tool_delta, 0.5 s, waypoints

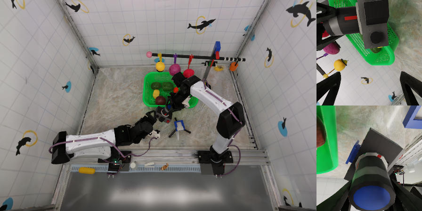R 34 773 421, -53 84 -16, 27 -1 -96, 46. L -76 758 368, 31 44 84, -62 76 -17, 78. Camera 945, -3 87 50, 100 4 0

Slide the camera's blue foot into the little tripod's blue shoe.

R469495491500489498454 L497499505502497497499
